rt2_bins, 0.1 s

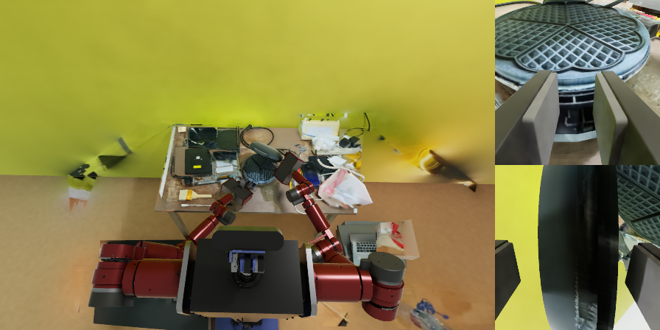R 651 -145 173, 81 46 -35, -57 50 -65, 66. L 559 5 58, 72 -57 -40, -62 -78 0, 20. Camera -125 0 1342, 53 1 -85, 2 -100 0

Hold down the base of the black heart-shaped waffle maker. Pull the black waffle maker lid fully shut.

0 127 129 127 128 128 129 40 128 128 128 128 128 128 190
